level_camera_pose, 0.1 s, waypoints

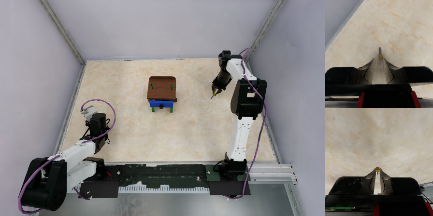R 290 810 545, 7 99 8, 76 0 -65, 10. L -375 833 357, -48 54 69, 83 3 55, 28. Camera 862, -2 88 48, 100 3 0
R572703386507599508576500435010 L406708339452554569583503555028

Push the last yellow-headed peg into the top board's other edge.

R572703386507600507576500435000 L407709341452552571583500555029
